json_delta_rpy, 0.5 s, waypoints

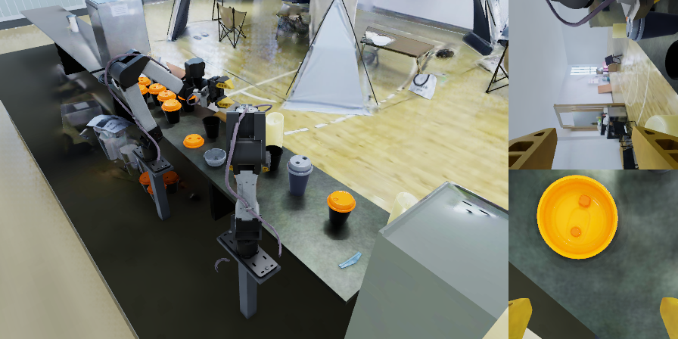R 186 -90 96, 15 15 -98, 71 -71 0, 93. L 296 150 250, 23 -97 0, 1 0 -100, 56. Camera -426 -849 852, 51 60 -62, 77 -64 0

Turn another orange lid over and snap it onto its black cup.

{"right": {"position": {"x": -6.2, "y": 16.0, "z": -43.7}, "rotation": {"roll": 1.2, "pitch": -0.5, "yaw": -2.9}, "grip": 1.00}, "left": {"position": {"x": 0.6, "y": 1.7, "z": -5.8}, "rotation": {"roll": -0.1, "pitch": 0.7, "yaw": 0.7}}}
